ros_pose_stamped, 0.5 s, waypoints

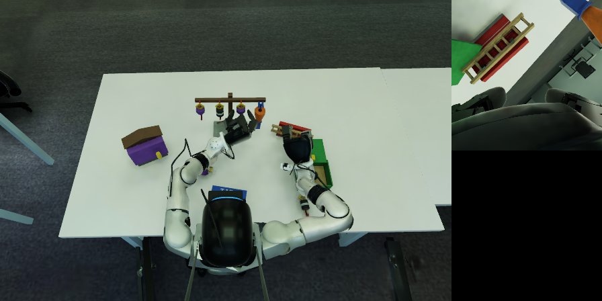R 374 -241 195, 85 -9 -52, 45 63 63, 44, tips -30 60 130, -31 112 124, -56 44 53. L 450 -54 220, 100 -3 9, -3 -100 0, 46, tips 26 55 123, 31 113 125, 53 41 49. Camera -126 -10 995, 48 1 -88, 0 -100 -2
right_pose: {position: {x: 0.3740, y: -0.2413, z: 0.1951}, orientation: {x: 0.394, y: 0.777, z: 0.174, w: 0.458}}
right_gripper: {position: 0.0438}
right_thumb: {thumb_x: -0.0303, thumb_y: 0.0600, thumb_z: 0.1297}
right_index: {index_x: -0.0313, index_y: 0.1116, index_z: 0.1244}
right_middle: {middle_x: -0.0561, middle_y: 0.0438, middle_z: 0.0531}
left_pose: {position: {x: 0.4502, y: -0.0540, z: 0.2204}, orientation: {x: 0.675, y: -0.009, z: 0.738, w: 0.011}}
left_gripper: {position: 0.0455}
left_thumb: {thumb_x: 0.0264, thumb_y: 0.0554, thumb_z: 0.1231}
left_index: {index_x: 0.0310, index_y: 0.1128, index_z: 0.1250}
left_middle: {middle_x: 0.0528, middle_y: 0.0405, middle_z: 0.0487}

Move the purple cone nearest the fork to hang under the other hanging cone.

right_pose: {position: {x: 0.3739, y: -0.2415, z: 0.1952}, orientation: {x: 0.395, y: 0.777, z: 0.174, w: 0.458}}
right_gripper: {position: 0.0419}
right_thumb: {thumb_x: -0.0304, thumb_y: 0.0596, thumb_z: 0.1297}
right_index: {index_x: -0.0311, index_y: 0.1110, index_z: 0.1243}
left_pose: {position: {x: 0.4610, y: -0.0524, z: 0.2232}, orientation: {x: 0.675, y: -0.006, z: 0.738, w: 0.009}}
left_gripper: {position: 0.0177}
left_thumb: {thumb_x: 0.0238, thumb_y: 0.0641, thumb_z: 0.1222}
left_index: {index_x: 0.0291, index_y: 0.1058, index_z: 0.1241}
